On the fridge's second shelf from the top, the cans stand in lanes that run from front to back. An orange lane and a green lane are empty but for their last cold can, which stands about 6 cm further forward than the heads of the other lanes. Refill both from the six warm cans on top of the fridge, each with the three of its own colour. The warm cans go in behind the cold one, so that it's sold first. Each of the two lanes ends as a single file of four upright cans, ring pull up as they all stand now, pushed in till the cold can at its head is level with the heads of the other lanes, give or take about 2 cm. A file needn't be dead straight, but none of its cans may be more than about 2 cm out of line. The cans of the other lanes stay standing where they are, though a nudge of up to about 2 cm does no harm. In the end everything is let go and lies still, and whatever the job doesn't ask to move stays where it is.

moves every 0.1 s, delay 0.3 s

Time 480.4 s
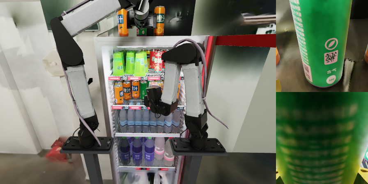C522 R522586433503520598600500497054 L504484430504522597600501495080

R502503513 L500500508
R503505526 L499501515
R501506538 L500502521
R498502544 L503506522498501503500
R494500544501496500490 L508507527498502504500
R494501543501496500490 L511505533498503503500
R494504543501496500490 L512502524499504502500
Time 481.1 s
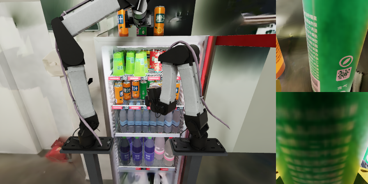C522 R524589440506522597600501494054 L501482434502520598600499499080

R496508542500496499490 L510499513499504500500
R496509535500496499490 L509496504500504499500
R496507528501496499490 L506496502
R496504519501496499490 L506498503500502500460
R497500514501497499490 L505498503500502500460
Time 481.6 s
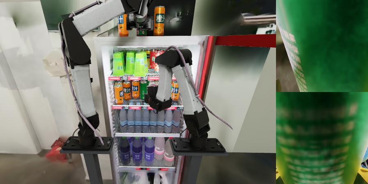C522 R524592455505522598600502494054 L502485443501523597600502499080

R498496511 L504499503500501500460
R498496509503498500490 L502498502500501500460
R498496508502499500518 L501493500500501500460
R499496507502499499518 L500487499500500500460
R499494494502499500516 L499480491
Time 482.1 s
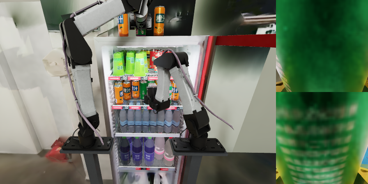C522 R523597460503523597600501496054 L504484444503523597600502497055

R500499477 L498473484502500497490
R502504466497499497500 L494470477504499495490
R501504463497499497500 L494470471505499494490
R502499476 L491476469505497494490
R504499488 L489482470505496495490
